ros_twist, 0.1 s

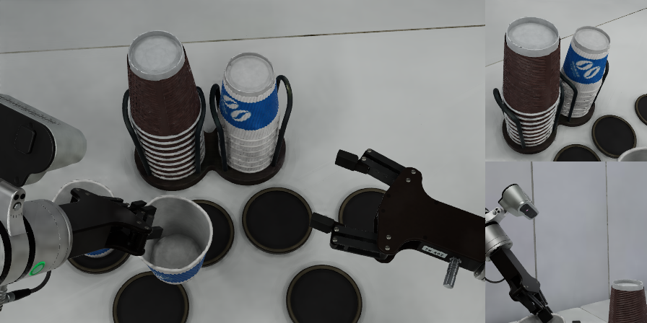R 355 -52 248, 47 88 0, 88 -47 0, 63. L 370 135 200, 44 -44 -78, -59 -80 12, 5. Camera 110 57 782, 47 -4 -88, -8 -100 0

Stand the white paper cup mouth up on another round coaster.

right_twist: {linear: {x: 0.000, y: 0.000, z: 0.000}, angular: {x: 0.00, y: 0.00, z: 0.00}}
right_gripper: {position: 0.064}
left_twist: {linear: {x: -0.034, y: 0.103, z: -0.199}, angular: {x: -0.09, y: 0.02, z: 0.00}}
left_gripper: {position: 0.001}
